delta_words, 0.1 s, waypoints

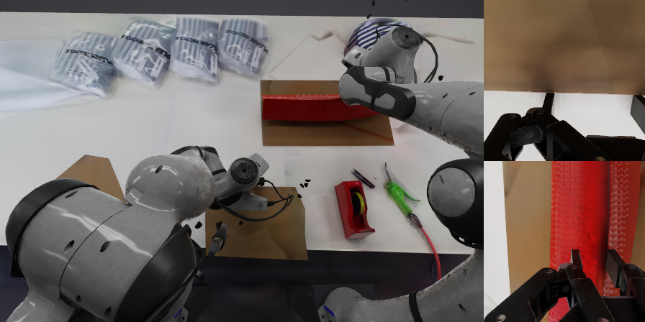R 388 748 586, -1 96 27, 5 27 -96, 33. L 8 898 278, 0 98 21, -100 0 2, 81. Camera 902, 0 92 38, 100 0 0

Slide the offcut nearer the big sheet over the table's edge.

R near 1 tipaway 0 close 32 L near 20 cw 1 close 1
